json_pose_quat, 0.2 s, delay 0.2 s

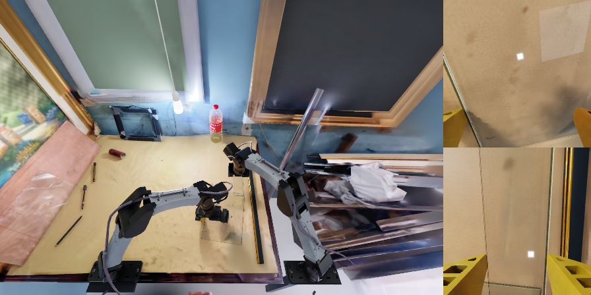R 432 -117 77, 30 -2 -95, -1 -100 2, 52. L 203 8 22, -13 -18 -97, -15 -97 20, 94. Camera -108 -27 888, 67 0 -74, 0 -100 0
{"right": {"position": [0.432, -0.117, 0.077], "rotation": [0.010, 0.988, -0.002, 0.154], "gripper": 0.052}, "left": {"position": [0.203, 0.008, 0.022], "rotation": [0.098, 0.990, -0.080, -0.057], "gripper": 0.094}}

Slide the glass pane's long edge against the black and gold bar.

{"right": {"gripper": 0.047}, "left": {"position": [0.195, -0.003, 0.012], "rotation": [0.088, 0.993, -0.052, -0.063]}}
